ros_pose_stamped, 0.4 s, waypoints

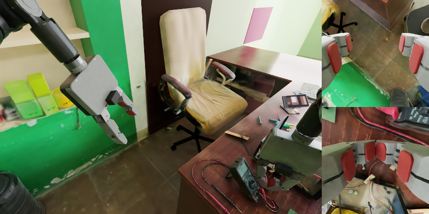R 390 -412 4, 1 0 -100, 54 84 0, 9. L 501 125 216, 18 -33 -93, -93 24 -27, 106. Base. Camera 73 2 607, 82 0 -58, 0 -100 0
right_pose: {position: {x: 0.3897, y: -0.4117, z: 0.0042}, orientation: {x: 0.284, y: 0.959, z: 0.001, w: 0.003}}
right_gripper: {position: 0.0089}
left_pose: {position: {x: 0.5010, y: 0.1251, z: 0.2156}, orientation: {x: 0.585, y: -0.788, z: 0.191, w: 0.027}}
left_gripper: {position: 0.1060}
base: {forward: 0.0000, left: 0.0000, turn_left: 0.000}

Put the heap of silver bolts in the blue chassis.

right_pose: {position: {x: 0.3900, y: -0.4121, z: 0.0012}, orientation: {x: 0.282, y: 0.959, z: 0.001, w: 0.003}}
right_gripper: {position: 0.0068}
left_pose: {position: {x: 0.5010, y: 0.1252, z: 0.2156}, orientation: {x: 0.584, y: -0.788, z: 0.192, w: 0.027}}
base: {forward: -0.0002, left: -0.0001, turn_left: 0.000}
